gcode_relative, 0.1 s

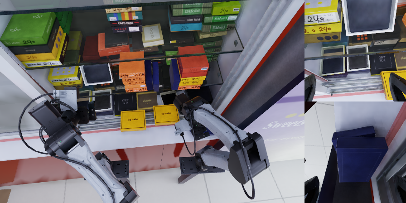R 159 -224 94, 7 -38 -92, 98 20 0, 97. L 194 277 314, 85 1 -53, 0 -100 -2, 97. Camera -147 15 896, 50 -2 -87, -5 -100 -1

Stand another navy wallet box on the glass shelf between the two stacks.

T1 G91 G1 X2.6 Y1.2 Z-6.8 A-1.0 B-0.2 C-1.6 S97.8
T2 G91 G1 X0.0 Y0.0 Z0.0 A0.0 B0.0 C0.0 S98.0
